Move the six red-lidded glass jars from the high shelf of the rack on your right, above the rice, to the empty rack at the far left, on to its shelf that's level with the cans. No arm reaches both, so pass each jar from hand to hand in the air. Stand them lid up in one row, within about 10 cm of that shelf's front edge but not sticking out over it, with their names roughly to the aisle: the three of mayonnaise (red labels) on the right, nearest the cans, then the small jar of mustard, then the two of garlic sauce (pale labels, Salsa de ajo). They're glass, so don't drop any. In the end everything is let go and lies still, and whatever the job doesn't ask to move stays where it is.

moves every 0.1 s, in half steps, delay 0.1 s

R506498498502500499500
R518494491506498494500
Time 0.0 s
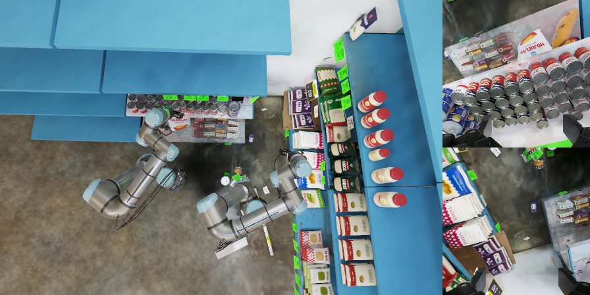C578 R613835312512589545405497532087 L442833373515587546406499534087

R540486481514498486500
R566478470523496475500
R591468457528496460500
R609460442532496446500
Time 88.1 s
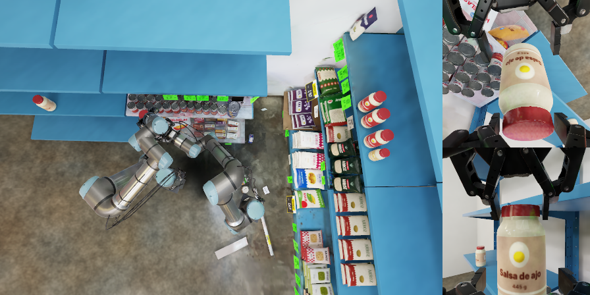C578 R409846356417500556556500583087 L400829363452577543434501425069

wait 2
L496502499
L490504501496498499490
L480508503493496498490
L468514505490492497490
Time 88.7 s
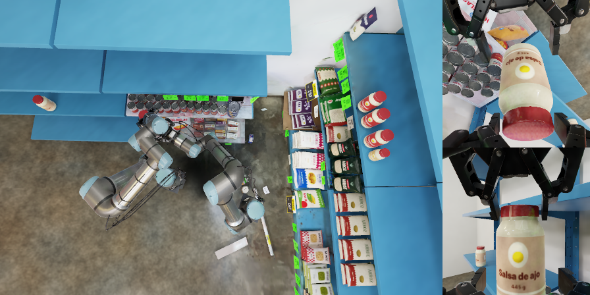C578 R409846356417500556556500583087 L399830363452577542434500425069

L455520510489490493490
L437524514487486492490
L419528516488484489490
L400530518487484488490
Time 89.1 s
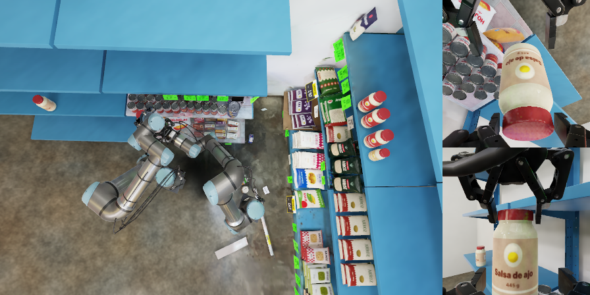C578 R409846356417500556556500583087 L393832364452580536438498422069

L380532519489484487490
L358532519491484486490
L337532513495486487490
L317530506499486490490
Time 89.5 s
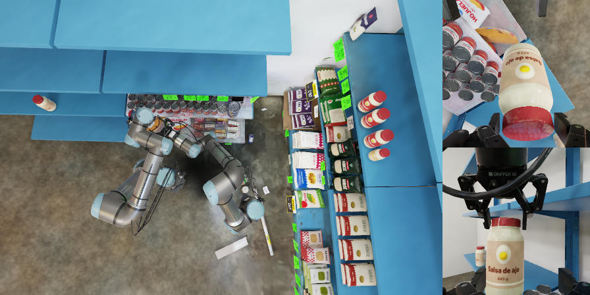C578 R409846356417500556556500583087 L379836366455584529443497418069

L300528493502488493490
L286524478505488496490
L278522460506490500490
L276518444508490504490
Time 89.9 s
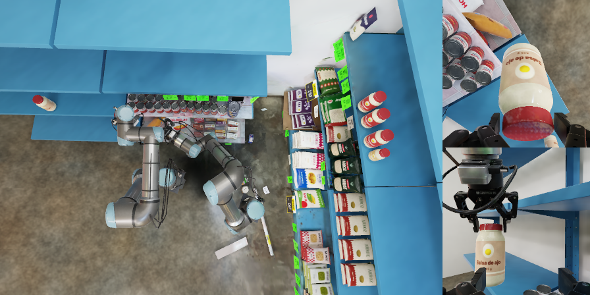C578 R409846356417500556556500583087 L355839365456586527447500415069

L282514429507492508490
L294512416508492510490
L314508411507494513490
L339506413504494511490
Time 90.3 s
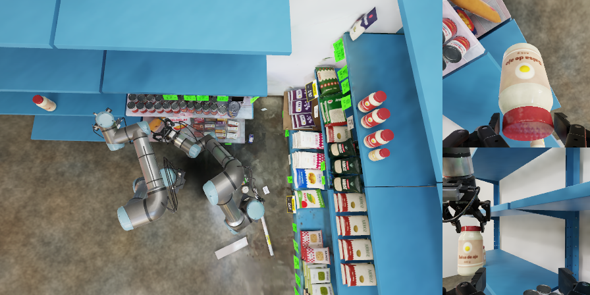C578 R409846356417500556556500583087 L332840358453584528450501413069

L371504423504496511490
L406504440503496508490
L441502459502498506490
L466502476
